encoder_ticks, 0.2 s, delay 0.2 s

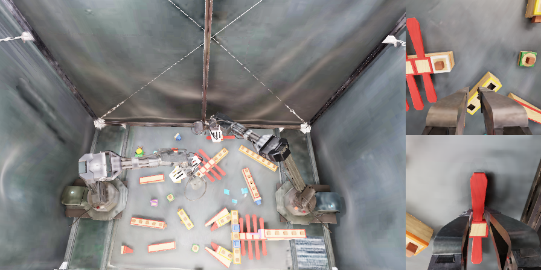R joints -41 43 -25 1 72 -44, 350 -67 23, -1 0 -100, 100 5 -1, 12. L joints 16 12 8 -2 68 66, 104 79 109, -4 -3 -100, -63 77 1, 11. Camera -220 17 1235, 43 -1 -90, 2 -100 2
1582,2537,1759,2056,2862,1546,12,2230,2187,2142,2024,2826,2799,11

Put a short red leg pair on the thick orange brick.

1602,2479,1748,2059,2928,1664,0,2230,2073,2239,2024,2838,2800,11
